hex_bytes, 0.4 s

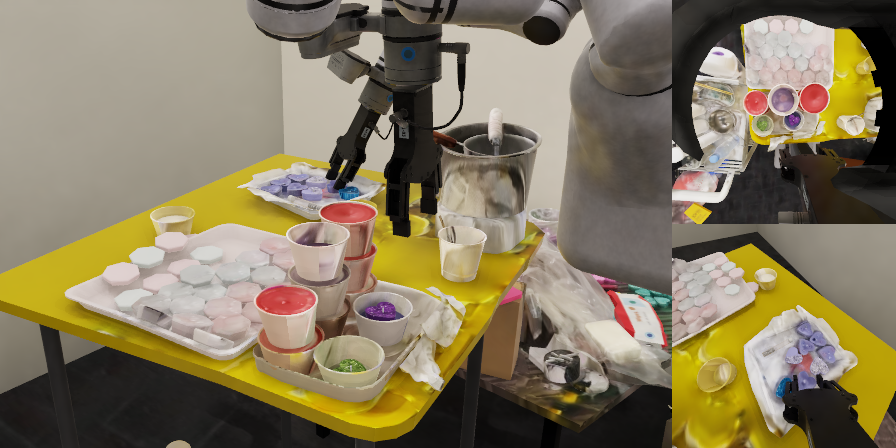R 2 433 1205, -43 90 -9, -32 -6 95, 40. L 85 295 712, 7 100 0, 54 -3 84, 60. Camera 462, 0 40 92, 100 0 0

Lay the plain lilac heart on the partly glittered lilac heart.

8198057C4800800800FFF7FE804800800800800009
